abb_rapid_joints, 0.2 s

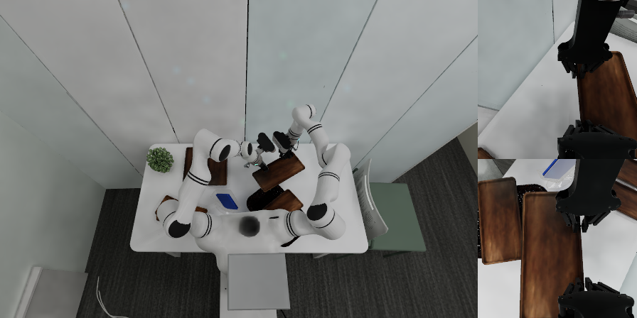R joints 68 87 -107 -46 -108 -100 83, 401 -187 196, -9 16 -98, 86 51 0, 6. L joints -133 -92 32 -82 -27 -14 49, 348 -95 198, 21 -36 -91, -86 -51 0, 6. Camera -186 23 1305, 46 1 -89, -1 -100 -2
T_ROB_R: MoveAbsJ [68.3,86.6,-106.8,-46.3,-108.2,-99.6,83.1], vmax, fine, tool0;
T_ROB_R: g_MoveTo 5.9;
T_ROB_L: MoveAbsJ [-133.4,-91.6,31.6,-82.4,-26.6,-14.1,48.8], vmax, fine, tool0;
T_ROB_L: g_MoveTo 5.8;

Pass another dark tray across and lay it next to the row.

T_ROB_R: MoveAbsJ [68.5,86.7,-107.1,-46.7,-108.3,-99.6,83.8], vmax, fine, tool0;
T_ROB_R: g_MoveTo 18.5;
T_ROB_L: g_MoveTo 0.0;
